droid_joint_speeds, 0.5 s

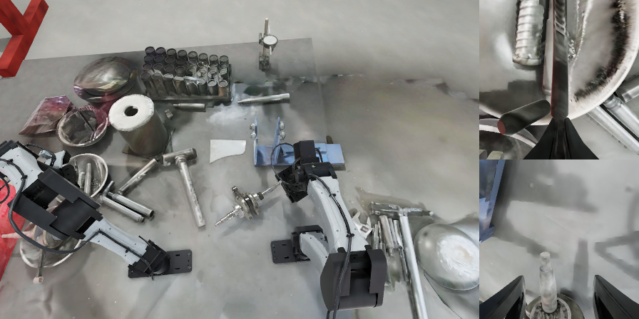R joints 0 57 38 -55 -12 63, 195 -196 83, 28 20 -94, -83 -43 -34, 54. L joints 50 109 92 -72 7 35, 250 496 109, 11 -6 -99, 25 -97 9, 6. Camera -116 -34 873, 48 -2 -88, -9 -100 -2

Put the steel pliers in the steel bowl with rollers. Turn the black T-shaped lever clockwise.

[0.01, -0.02, -0.01, 0.03, 0.00, 0.02, 0.44, 0.02, 0.24, -0.07, 0.30, 0.00, 0.09, 1.00]
